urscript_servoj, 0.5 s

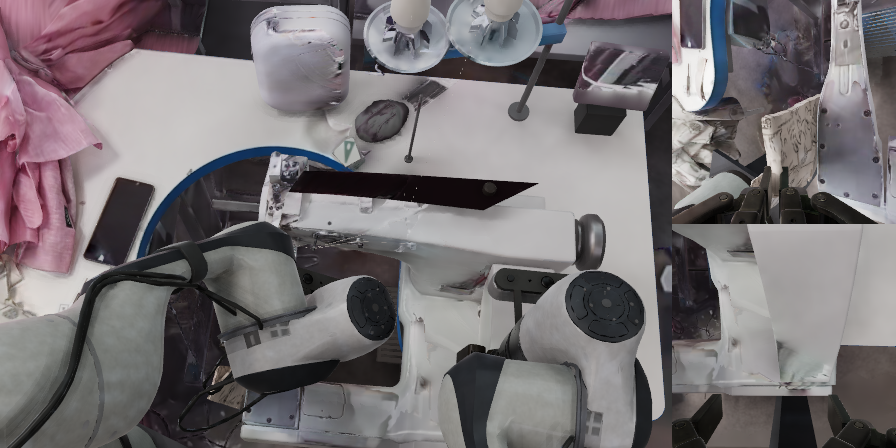R joints 17 -30 4 -155 3 124 -1, 337 -168 235, 0 0 -100, 33 -94 0, 87. L joints -28 -18 -14 -157 9 114 -64, 226 174 153, -17 44 -88, 27 -84 -47, 9. Camera 91 -32 1200, 33 15 -93, 42 -91 0
servoj([0.2989, -0.5223, 0.0771, -2.7013, 0.0540, 2.1654, -0.0120]) # right
rq_move(1) # right
servoj([-0.4937, -0.3079, -0.2466, -2.7450, 0.1498, 1.9967, -1.1215]) # left
rq_move(228) # left

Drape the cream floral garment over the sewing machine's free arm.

rq_move(0) # right
servoj([-0.4909, -0.1315, -0.2808, -2.6488, 0.1608, 2.1230, -1.2263]) # left
rq_move(254) # left
